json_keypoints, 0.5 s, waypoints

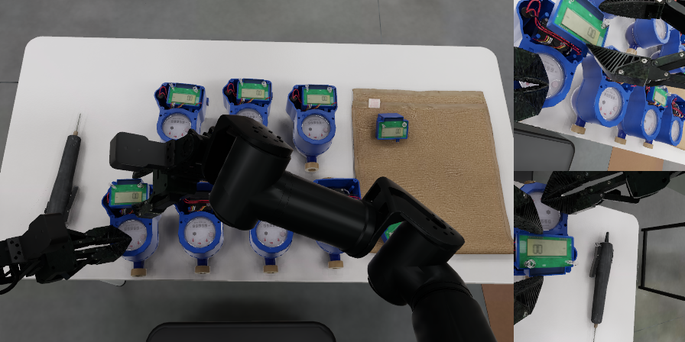R 377 205 159, -2 63 -78, 100 6 2, 52. L 291 228 116, 29 -65 -70, -91 -41 -1, 0. Camera 146 1 958, 33 -2 -94, 1 -100 3
{"right": {"points": [379.5, 130.0, 252.6, 341.0, 203.1, 158.4, 413.0, 207.7, 160.1]}, "left": {"points": [256.0, 305.7, 200.7, 282.0, 223.8, 116.3, 300.2, 231.9, 116.4]}}

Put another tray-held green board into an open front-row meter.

{"right": {"points": [384.8, 130.7, 224.9, 351.2, 203.9, 130.8, 412.5, 207.9, 132.0]}, "left": {"points": [254.8, 307.3, 198.3, 280.4, 226.0, 113.2, 298.6, 234.1, 113.3]}}
